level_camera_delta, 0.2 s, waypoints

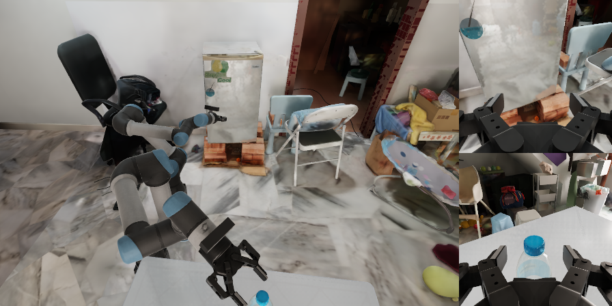R 56 619 261, 70 34 -62, -67 0 -75, 71. L -72 863 1491, 34 41 84, 93 0 -38, 85. Camera 1589, 0 62 78, 100 0 0

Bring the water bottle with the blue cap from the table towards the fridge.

R517507487500500501477 L479492570501512499500
